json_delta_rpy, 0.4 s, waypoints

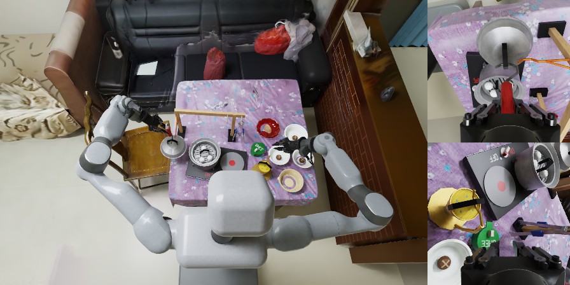R 501 -317 232, 32 56 -77, 52 57 63, 26. L 553 277 321, -4 -58 -81, 99 -11 3, 22. Camera -101 24 1463, 46 0 -89, 0 -100 0

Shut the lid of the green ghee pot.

{"right": {"position": {"x": 0.0, "y": 0.6, "z": 0.0}, "rotation": {"roll": 0.1, "pitch": 0.0, "yaw": -0.1}}, "left": {"position": {"x": -1.8, "y": 1.1, "z": -0.1}, "rotation": {"roll": 0.1, "pitch": 0.0, "yaw": 0.2}, "grip": 0.00}}
